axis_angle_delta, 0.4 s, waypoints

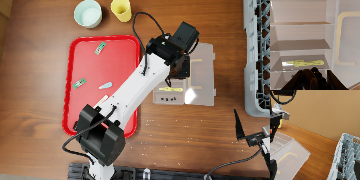R 237 -194 206, 94 34 -2, 34 -92 22, 94. L 362 20 109, 9 -7 -99, 1 -100 7, 29. Camera 149 3 869, 19 19 -96, 5 -98 -18

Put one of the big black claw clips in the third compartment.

right position: 0.0 0.0 0.0; rotation: 0.91 0.12 -0.40 0.1
left position: 0.0 0.1 -1.0; rotation: 0.68 0.73 -0.01 1.5; gripper: 2.7
